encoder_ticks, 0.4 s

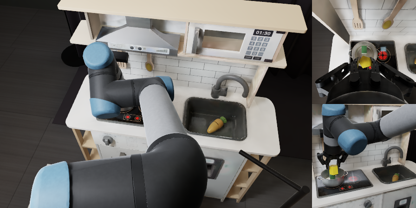R joints -162 -98 126 -141 -97 16, 419 243 118, 40 1 -92, 1 -100 0, 36. Camera -202 2 856, 61 10 -78, 17 -99 0
202,930,3481,449,946,2230,36

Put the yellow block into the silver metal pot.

196,984,3496,379,947,2225,0
